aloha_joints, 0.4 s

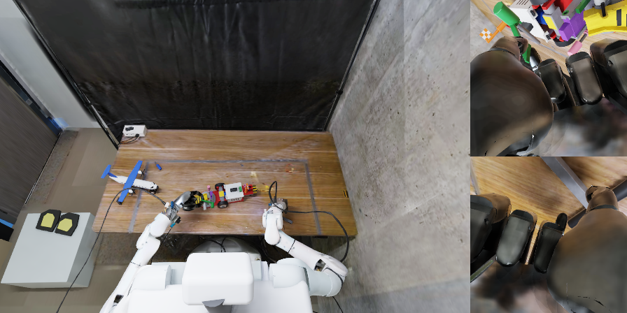R joints -57 -56 -39 -133 -88 -60 71, 397 -291 46, -12 -21 -97, -88 47 1, 37, tips -30 -137 240, -28 -184 241, -7 -144 142, 13 -146 138, 32 -150 128. L joints 87 36 -2 -130 3 11 -19, 420 104 160, 5 -89 -46, 95 18 -25, 3, tips -26 162 225, -30 173 227, -12 152 144, 5 158 133, 24 162 123. Camera -106 -29 1373, 55 -2 -83, -2 -100 2
[1.513, 0.624, -0.031, -2.277, 0.046, 0.192, -0.329, 0.03, -0.026, 0.162, 0.225, -0.030, 0.173, 0.227, -0.012, 0.152, 0.144, 0.005, 0.158, 0.133, 0.024, 0.162, 0.123, -0.989, -0.983, -0.673, -2.330, -1.536, -1.043, 1.236, 0.39, -0.030, -0.137, 0.240, -0.028, -0.184, 0.241, -0.007, -0.144, 0.142, 0.013, -0.146, 0.138, 0.032, -0.150, 0.128]

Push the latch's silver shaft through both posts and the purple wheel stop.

[1.624, 0.668, 0.054, -2.276, 0.331, 0.045, -0.146, 0.00, -0.027, 0.162, 0.226, -0.030, 0.173, 0.227, -0.012, 0.152, 0.144, 0.005, 0.158, 0.133, 0.024, 0.162, 0.123, -1.015, -0.961, -0.637, -2.327, -1.547, -1.015, 1.237, 0.42, -0.030, -0.137, 0.240, -0.028, -0.184, 0.241, -0.007, -0.144, 0.142, 0.013, -0.146, 0.138, 0.032, -0.150, 0.128]
